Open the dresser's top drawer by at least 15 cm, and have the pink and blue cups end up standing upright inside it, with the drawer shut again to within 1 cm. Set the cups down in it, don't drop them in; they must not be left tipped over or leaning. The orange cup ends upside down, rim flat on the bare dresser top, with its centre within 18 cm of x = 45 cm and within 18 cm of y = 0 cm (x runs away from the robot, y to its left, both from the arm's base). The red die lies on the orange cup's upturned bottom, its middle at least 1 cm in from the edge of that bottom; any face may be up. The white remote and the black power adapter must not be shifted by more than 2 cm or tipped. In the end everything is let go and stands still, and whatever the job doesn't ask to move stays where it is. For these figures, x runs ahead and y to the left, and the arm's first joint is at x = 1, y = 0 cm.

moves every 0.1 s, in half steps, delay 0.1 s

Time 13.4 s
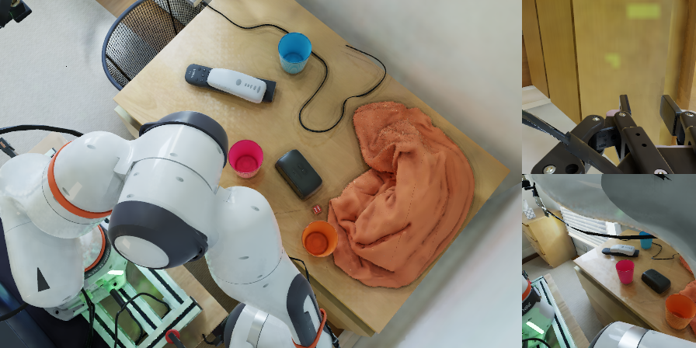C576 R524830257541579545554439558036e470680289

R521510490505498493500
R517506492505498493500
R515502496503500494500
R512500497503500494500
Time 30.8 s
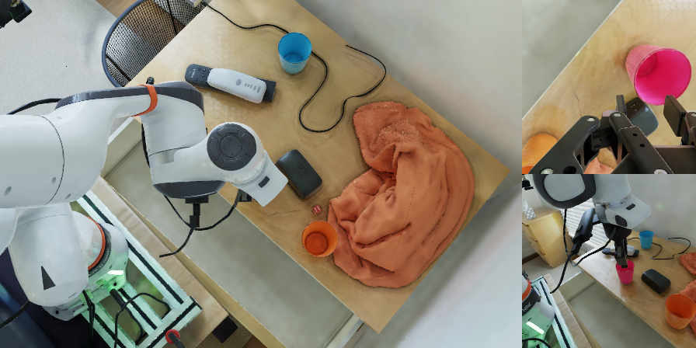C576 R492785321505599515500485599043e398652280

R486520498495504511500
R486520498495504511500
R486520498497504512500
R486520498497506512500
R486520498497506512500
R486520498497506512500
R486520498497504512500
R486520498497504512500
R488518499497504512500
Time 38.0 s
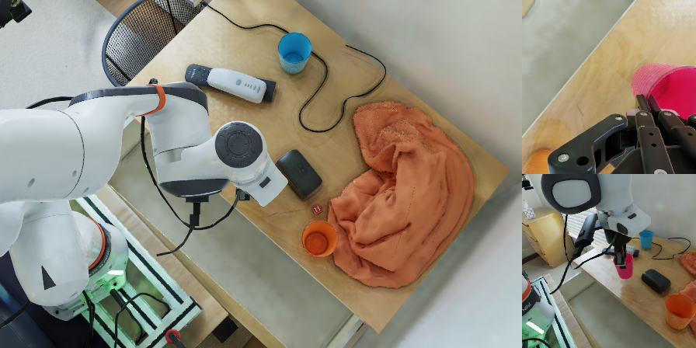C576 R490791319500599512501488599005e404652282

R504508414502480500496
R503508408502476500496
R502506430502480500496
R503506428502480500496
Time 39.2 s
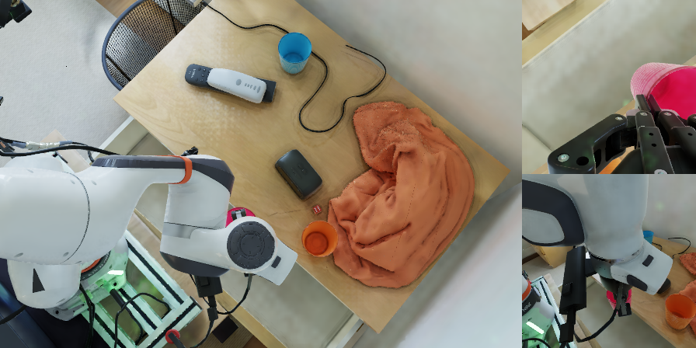C576 R489795283494599513478486597005e405652277

R519566446500484502496
R521584444500486500496
R523574456498490500496
R526584469496492500496
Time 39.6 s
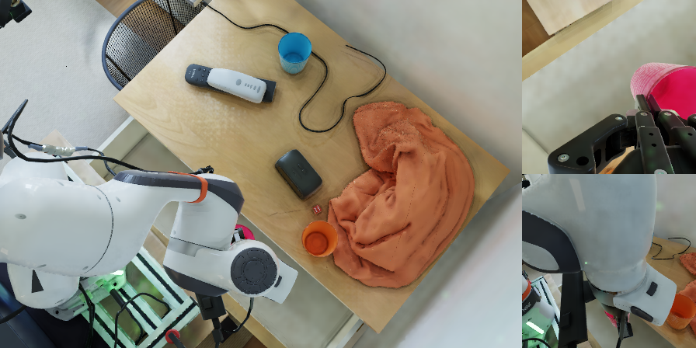C576 R488802276492599514473484595005e413652278

R526592481496494498496
R528606487496496498496
R524592485494496497496
R522598481492496499496
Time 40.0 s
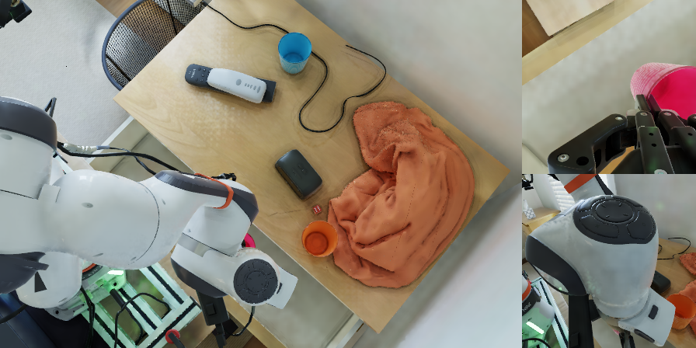C576 R489812275492598516472482594005e427654281

R524602481492494497496
R522610481494496497496
R519596478492496497496
R517602474492496499496
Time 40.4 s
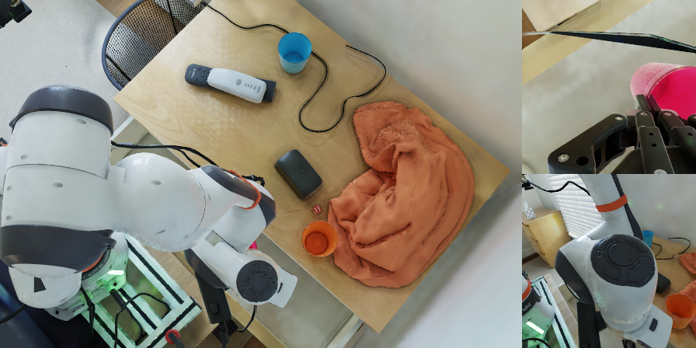C576 R490824276492598516472482594005e443660286

R517606474492496499496
R517612476492496497496
R513596475492498499496
R509594477494498499496
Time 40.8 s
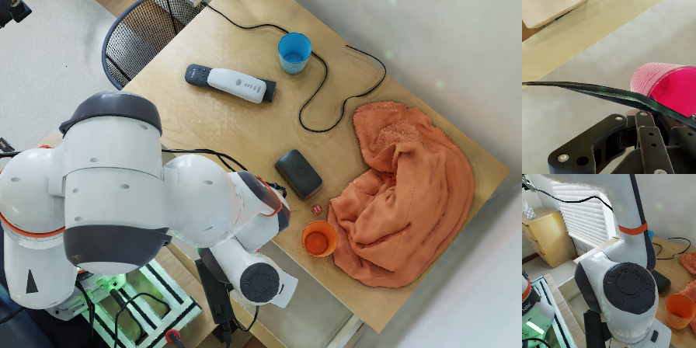C576 R490835276492598516471483594005e456667287

R509586479494498499496
R509578479494498497496
R507572479492498497496
R504564480492498497496
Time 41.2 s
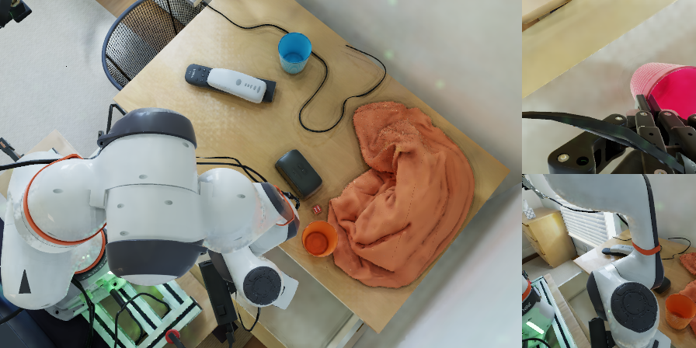C576 R491844276491598516471482594005e465675284

R502556482492498499496
R500544482492498499496
R500540482492498499496
R498538482492498499496
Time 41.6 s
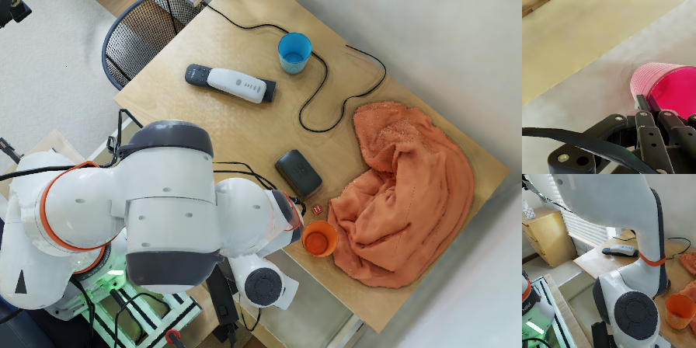C576 R492850275491598516471482594005e470680282

R498538482492498497496
R496540481492498499496
R494538481494498499496
R494534479494498499496
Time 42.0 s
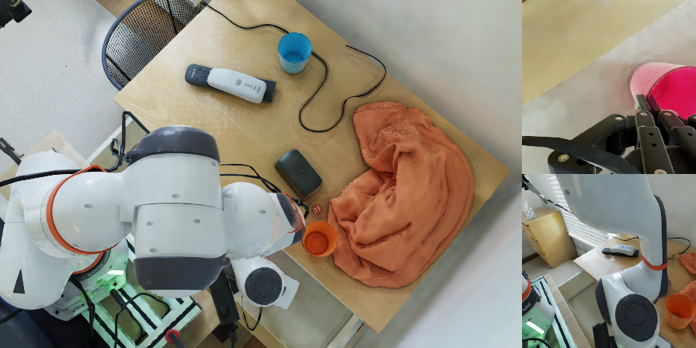C576 R492852276492598516471482594005e472682281

R494528481492498499496
R494524481492498499496
R494520483492498499496
R494518483492498499496
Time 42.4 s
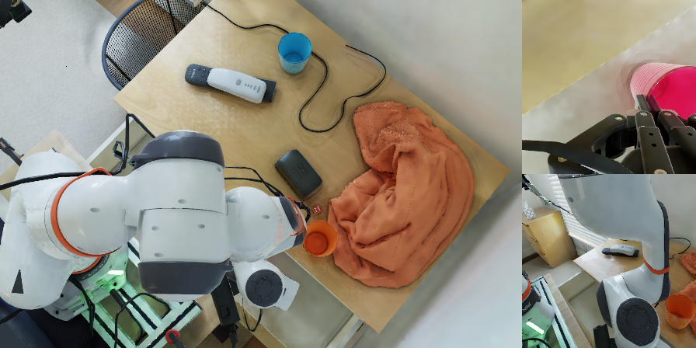C576 R492854275492598516471482594005e473683280

R494518483492498499496
R494518481492498499496
R492518481492498499496
R492518481492498499496
R492518483492498499496
R492518483492498499496
R492518483492498499496
R492518483492498499496
R492518481492498499530
R492518485494498499530
R495514489496498502527
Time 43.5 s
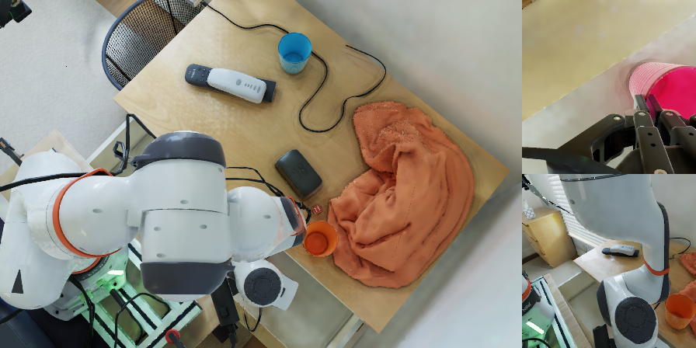C576 R492854274492599514470484594012e474684280

R499510492498500500518
R501508494498500500509
R499506494
R499506494
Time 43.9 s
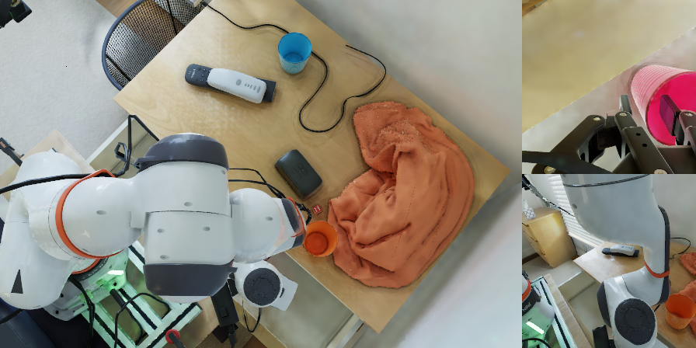C576 R492855274492599514470484594035e474685280

R499506494
R499506494
R499506494
R499506494
R498506496
R503468492
R505430491
R507380491
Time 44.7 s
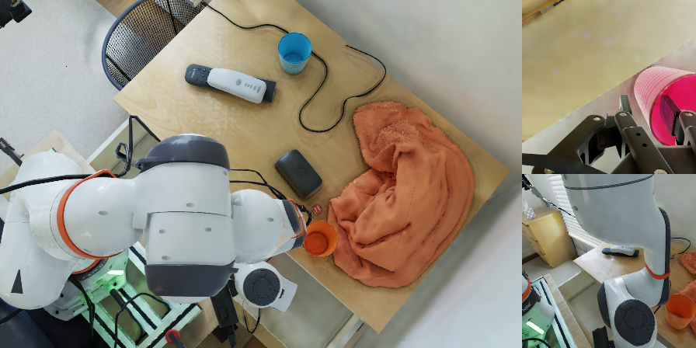C576 R492855272492599512470486594035e473684280

R500340502
R490360515
R479348528506502503500
R468344528505504505500
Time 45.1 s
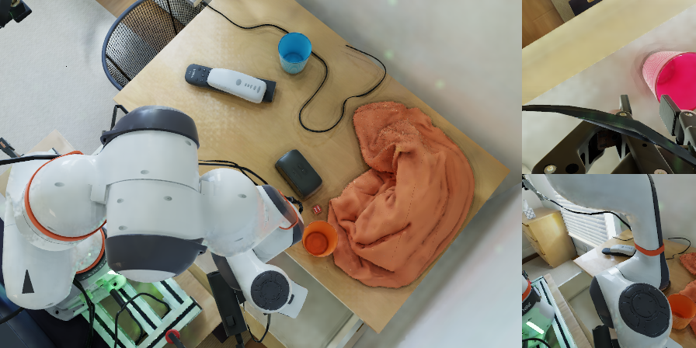C576 R497840268494599510468489594035e463673286

R469334539505502505500
R469370543508502503500
R471366559510500503500
R478380586510494503500
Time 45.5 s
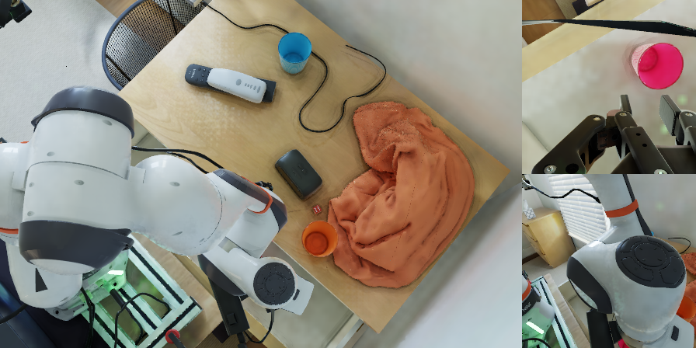C576 R498821270493599509467489594035e444660286

R489384609505490505500
R495408624506488503500
R496432622504488502500
R495456612504486504500
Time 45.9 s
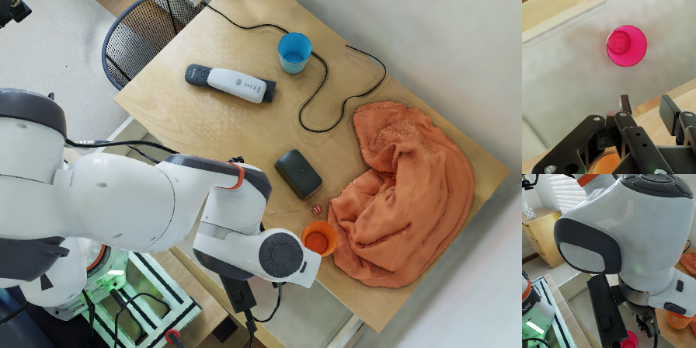C576 R501807283494599511461487591035e428654283

R489474579501490506500
R493478574499490508500
R499476576499490508500
R506474589499488508500
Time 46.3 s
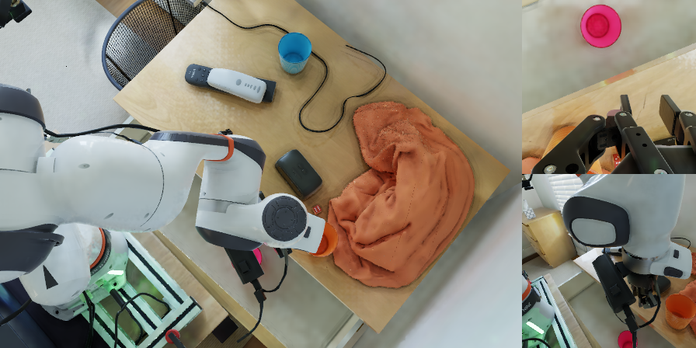C576 R502803296494599512454487588035e425653284

R503478575499490508500
R505480577499490508500
R505482577497490508500
R510482586497490508500
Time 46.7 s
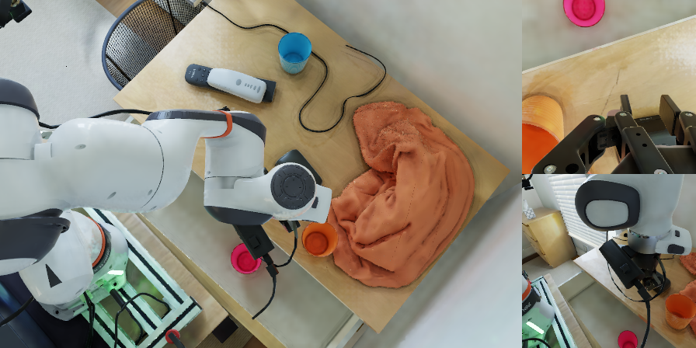C576 R505799308494599512448487584035e425654286

R504486571497492508500
R505488575497492508500
R507488577497490508500
R510484586497490508500
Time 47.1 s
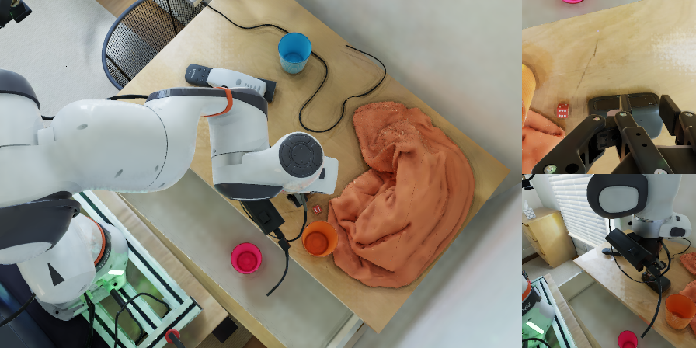C576 R508797319494599511442487581035e427654289

R506488571497492510500
R507488573497492510500
R509488578497492510500
R512484586497490508500
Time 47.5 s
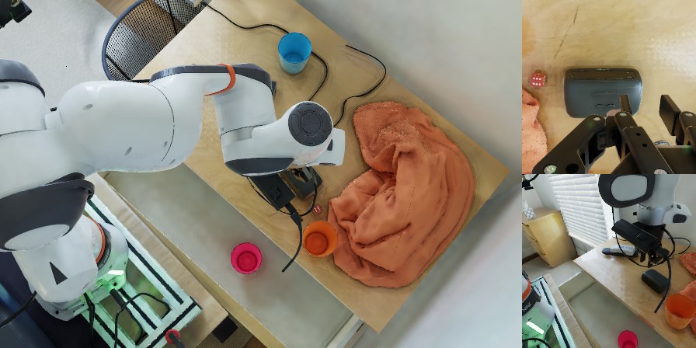C576 R512795330493599511437487576035e429655293

R508488571497492508500
R507488573497492508500
R509488576495492507500
R512486586495490507500
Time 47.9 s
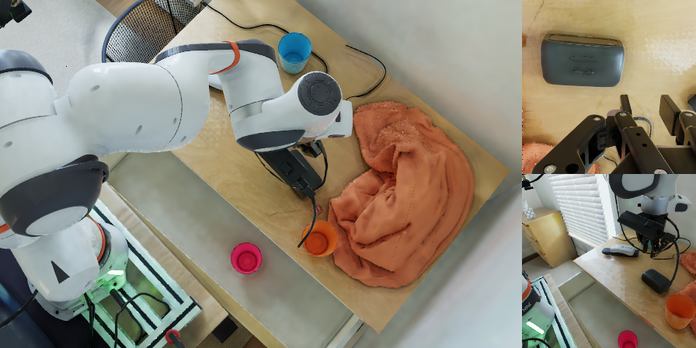C576 R515792342493599511432487572035e432656297

R506488571495492507500
R508488571495492507505
R510488572493490507505
R515486580493490507505
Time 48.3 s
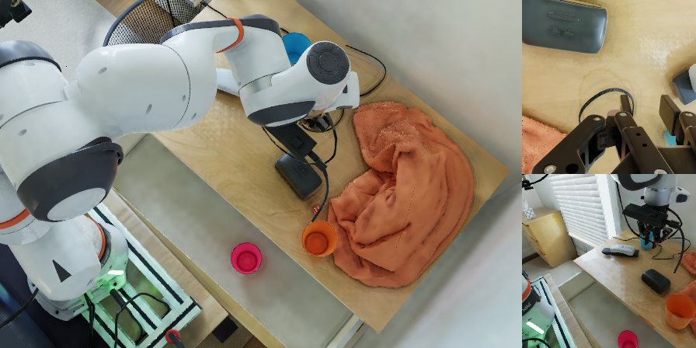C576 R517790352493599512428487568035e435658300

R510488566493492507500
R512490568491490507500
R514490570491490507500
R517486579491488505500
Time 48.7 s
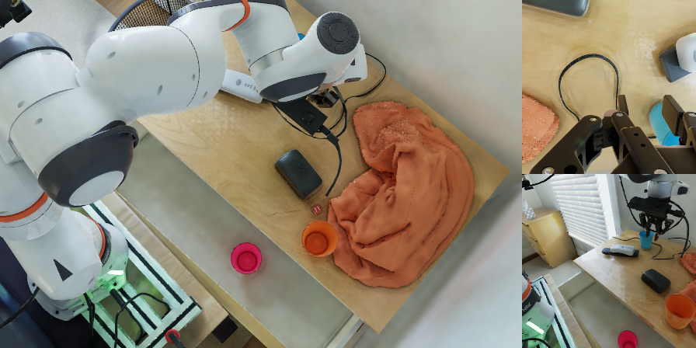C576 R521787365491599512423486562040e438661305

R513490562491490505500
R515490562489490505500
R515492558489490505500
R515490556490490503500
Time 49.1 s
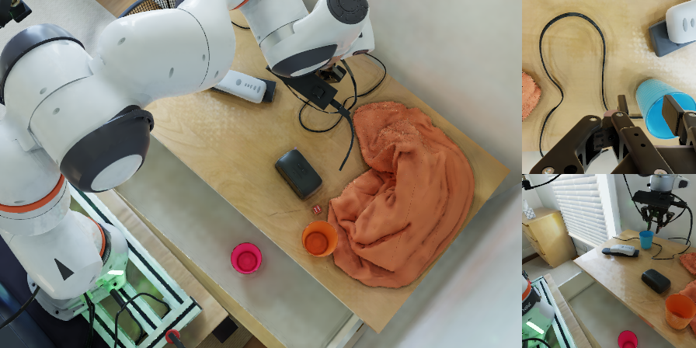C576 R524785377490599512419485557040e442664310

R512492552490490503500
R509494539488492503500
R505506527488494503500
R502514516488496503500
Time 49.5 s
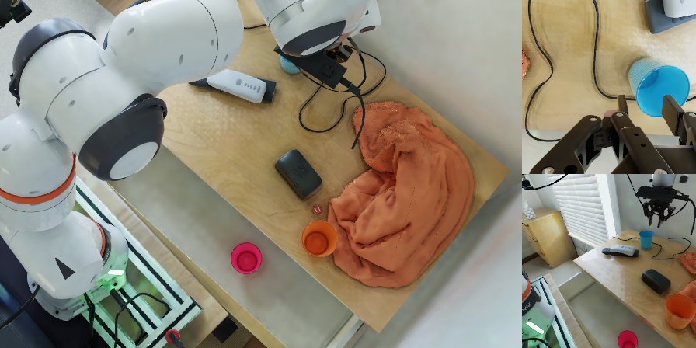C576 R526784386490599512416485553040e445667314

R499520508487498505500
R498520504489500505500
R496518502490500503500
R496516502490498503500
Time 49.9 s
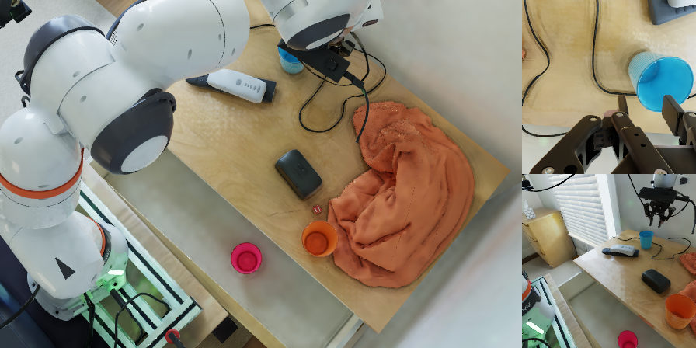C576 R528786389490599511416485552040e447670316

R496516504490498503500
R496512502490498503500
R494508497490498501500
R493504495490500501500
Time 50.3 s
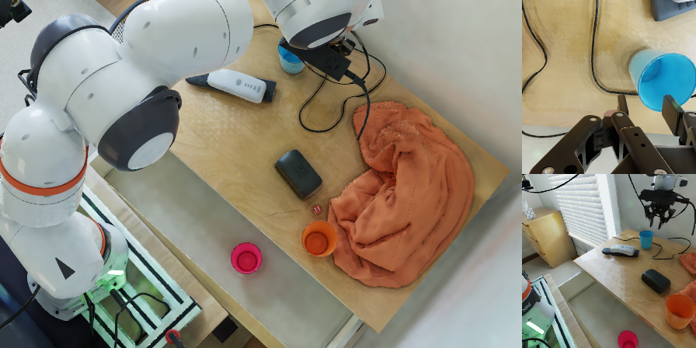C576 R528788390489599511415485551040e449671317

R491502493490500501500
R491500491490500501500
R491500491490500501500
R493500491490500501500
R493500491490500501500
R491500491490500501500
R491502489490500501500
R491502489490500503500
R491502489490500503500
R491502489490500503500
R491502489490500501500
R487524492490500501500
R484546500492500501500
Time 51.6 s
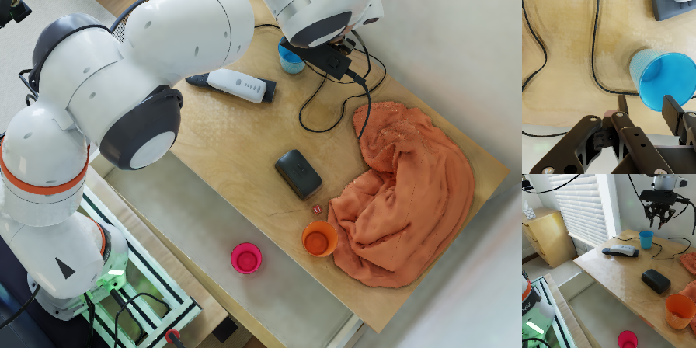C576 R528789390489599510415486551040e449672318

R482564502492502501500
R485572506494502501500
R489566505494504499500
R491556505
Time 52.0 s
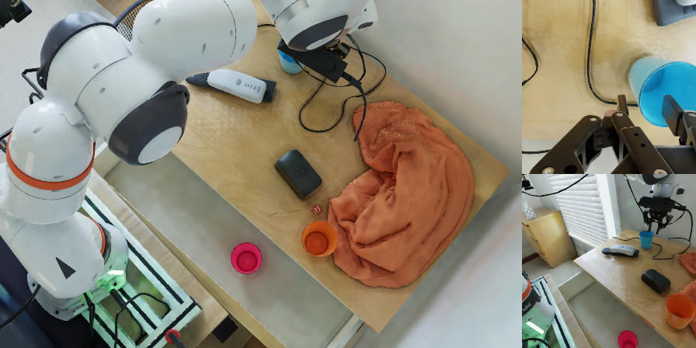C576 R526796391487599508415485550040e451674320

R496534504496504498461
R498516504498504496461
R498504502498504496464
R498500502498504498474
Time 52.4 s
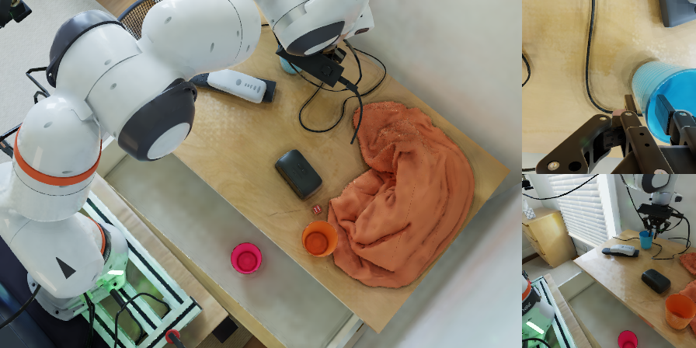C576 R526802391487599508415485550022e453677322

R496500500498504498484
R494500499496504498493
R494500499496504498495
R494500499496504498495
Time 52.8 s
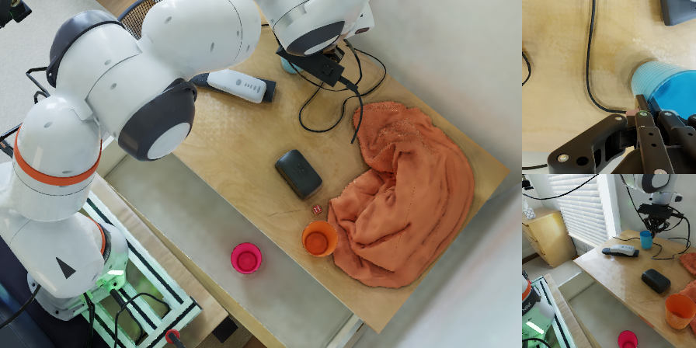C576 R526802391488599508415485550005e453677322

R494500499
R494500499
R496500498
R496500498
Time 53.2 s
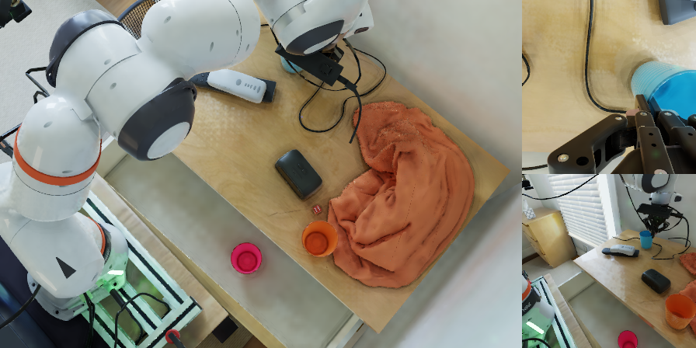C576 R525802392488599507415486551005e453677322

R496500496
R499476494
R499450494
R499416492
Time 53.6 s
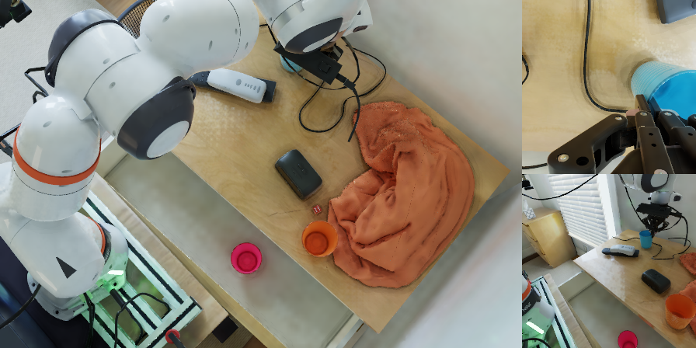C576 R525801392489599507415487552005e452676322

R497386490
R493386487
R492396485
R490432483
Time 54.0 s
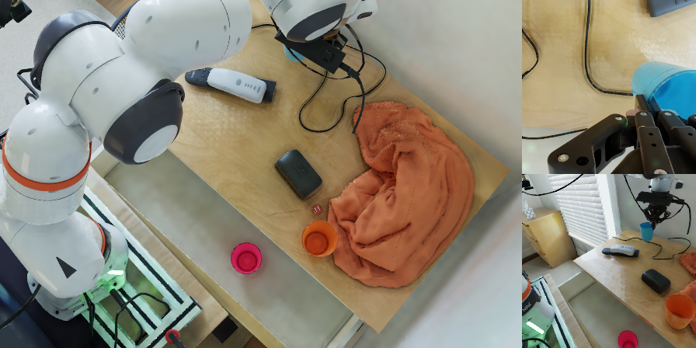C576 R526789393490599508415487552005e449673319

R490464483
R492486483
R492494485
R494496485
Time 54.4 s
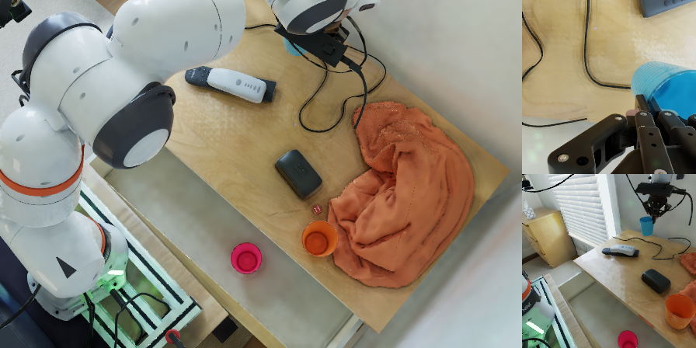C576 R526783393490599508415487552005e447670318

R494494485
R494494485
R494494485
R494494485
R494494485
R495494489
R497492494
R498492498
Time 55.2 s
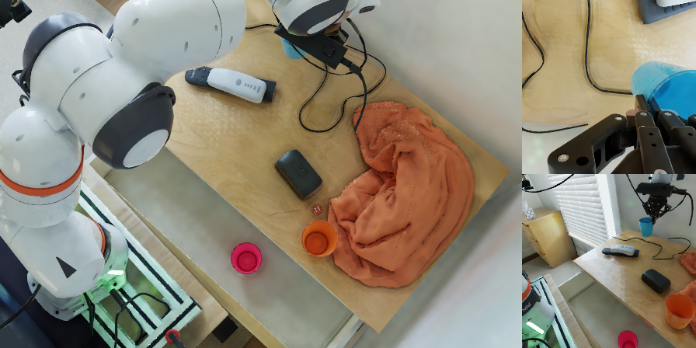C576 R525783392489599507416487552005e447670317

R498494500
R498494500
R498494500
R498494500
R498494500
R500494500
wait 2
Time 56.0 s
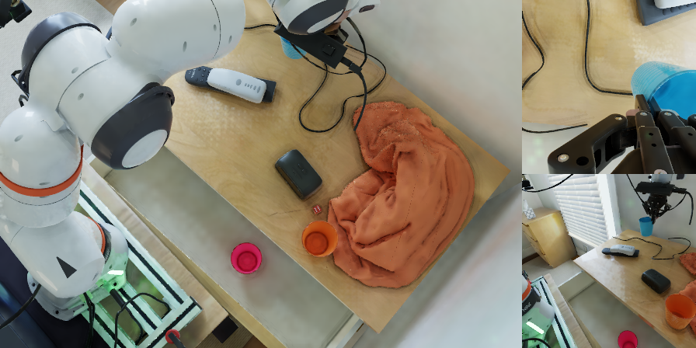C576 R525782391489599506415487552005e447670317

hold
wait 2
R496504469
R493506441502498500496
R490508428
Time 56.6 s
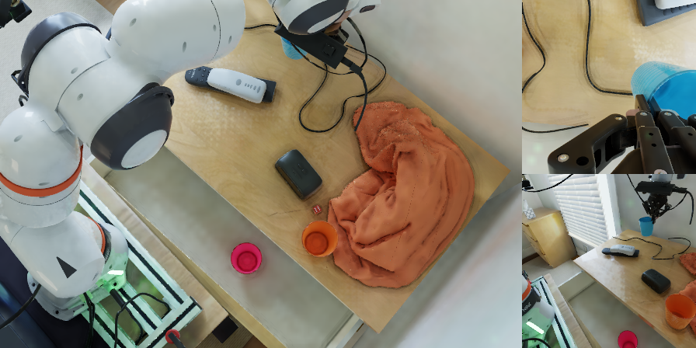C576 R525782390489599506416487552005e446669317

R486508412
R483506405504496498496
R482508401506494499496
R483506421506494497496
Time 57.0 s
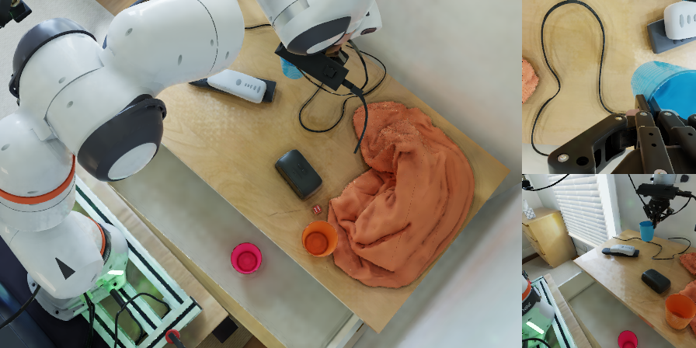C576 R525783378487599504416487553005e444666313

R483508421506496497496
R483508421509496495496
R482510411509496495496
R485508426509496495496
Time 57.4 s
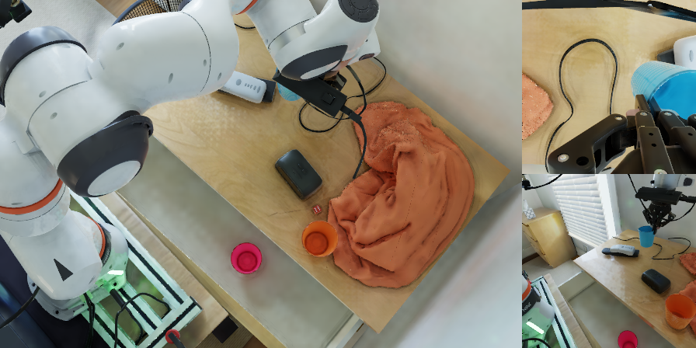C576 R523784366486599504416486552005e441663307

R485508424509496495496
R483508421509496495496
R484510414509494495496
R486508430509496495496
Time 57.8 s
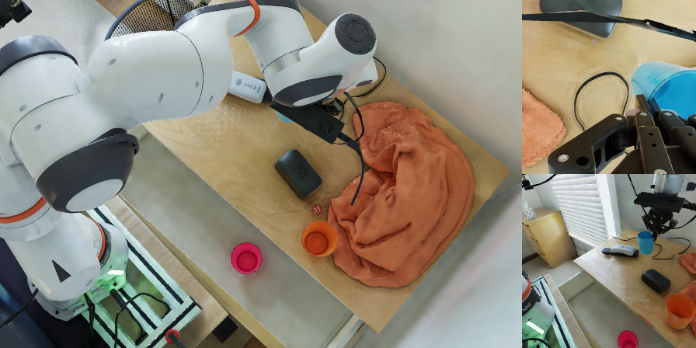C576 R521785353486599504415486551005e438660303

R487506426507496495496
R487506424507496495496
R486508414507496495496
R490506428507496493496
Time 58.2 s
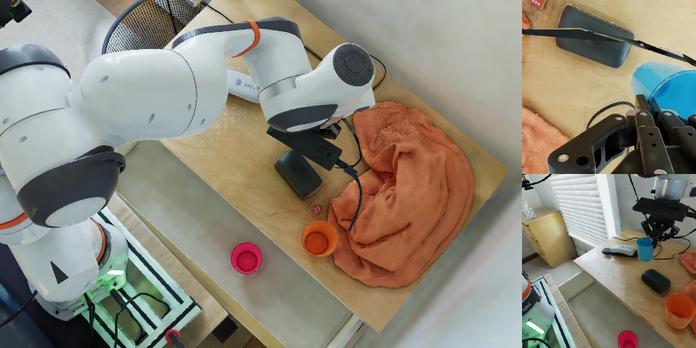C576 R519786342485599504415485551005e436658298

R489506424507496493496
R489506420507494493496
R489508410507494493496
R491506424505494493496
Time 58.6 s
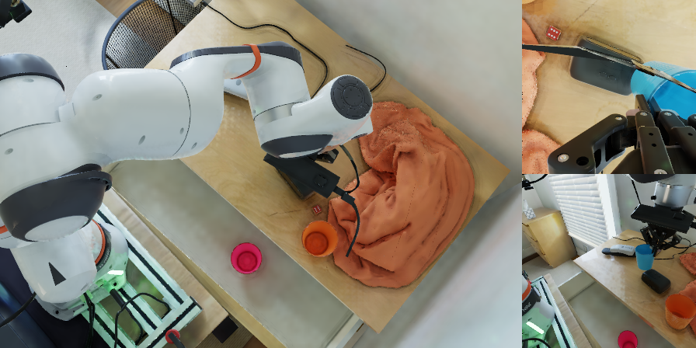C576 R518787330484599505415484550005e433656295

R491506422505494493496
R491506420505494493496
R491506410505494491496
R493506425503496490496
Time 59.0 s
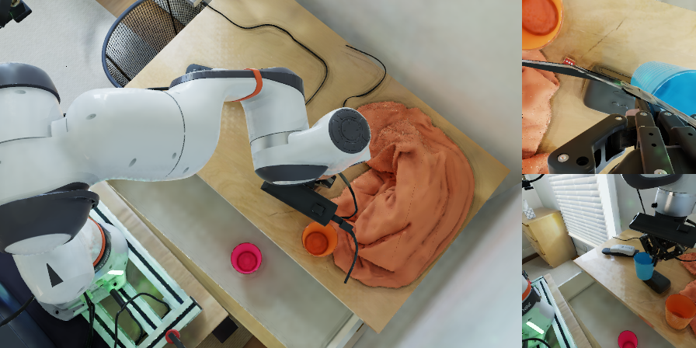C576 R516788318484598506415483549005e431655291

R493506423503496490496
R491506420503494492496
R492506412503494492496
R495504425505494493496
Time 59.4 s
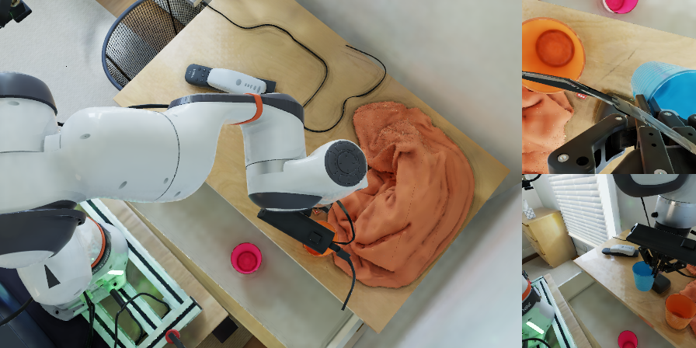C576 R515789306484598506415483549005e429655288

R495506423505494491496
R493506421503494490496
R492508410503494490496
R495506427503494492496
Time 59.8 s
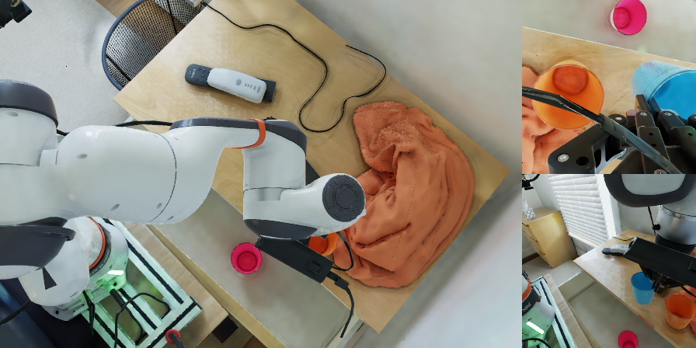C576 R513790294483598507414482548005e428654285

R495504425503494492496
R495504421503494492496
R492506410503494492496
R495506425503494490496
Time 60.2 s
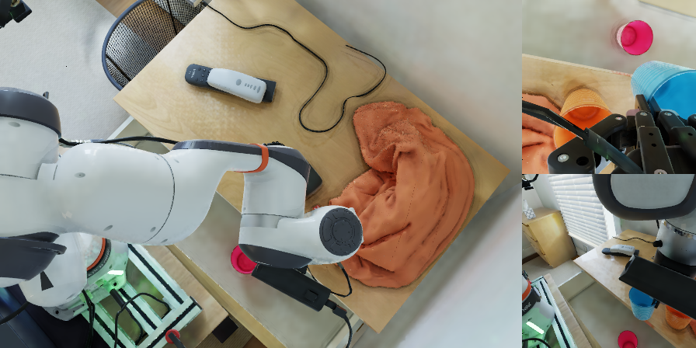C576 R512791282483598507414482548005e428654283

R495514425503494492496
R495522423501494492496
R496530415501494492496
R501530428499494492496
